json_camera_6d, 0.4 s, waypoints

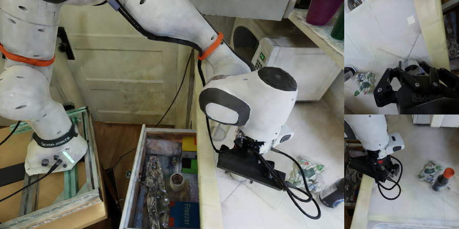R 202 184 572, 4 73 68, -89 -28 36, 67. Camera 555, 0 -71 -70
{"arm": {"position": [0.202, 0.184, 0.572], "rotation": [-0.454, 0.623, -0.637, -0.890, -0.284, 0.356], "gripper": 0.067}}

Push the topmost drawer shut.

{"arm": {"position": [0.195, 0.145, 0.541], "rotation": [-0.467, 0.620, -0.631, -0.884, -0.297, 0.362], "gripper": 0.067}}
